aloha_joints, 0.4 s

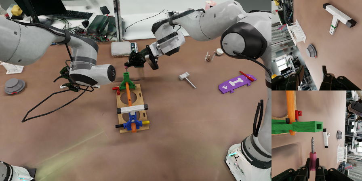R joints 25 38 4 -99 86 131 141, 567 -23 130, -4 87 -49, -2 49 87, 13. L joints -36 18 -17 -125 58 95 -42, 438 324 174, 38 78 -49, -47 -30 -83, 42. Camera -202 3 857, 62 -6 -79, -10 -99 0
[-0.624, 0.315, -0.294, -2.175, 1.006, 1.656, -0.725, 0.48, 0.433, 0.666, 0.071, -1.732, 1.499, 2.291, 2.459, 0.15]

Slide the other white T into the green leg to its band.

[-0.599, 0.416, -0.235, -2.040, 0.938, 1.673, -1.033, 0.47, 0.433, 0.666, 0.071, -1.732, 1.499, 2.291, 2.459, 0.00]
